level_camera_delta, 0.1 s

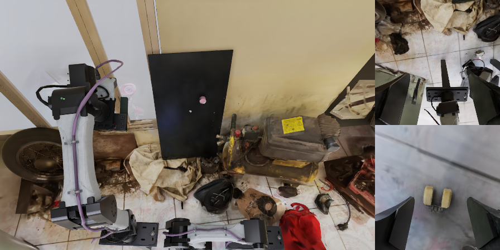R 7 1340 85, -42 87 -27, -45 6 89, 78. L -247 600 394, 3 88 48, 100 0 -5, 87. Camera 1379, 0 83 56, 100 0 0

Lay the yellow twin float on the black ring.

R506512498500502497501 L500500500
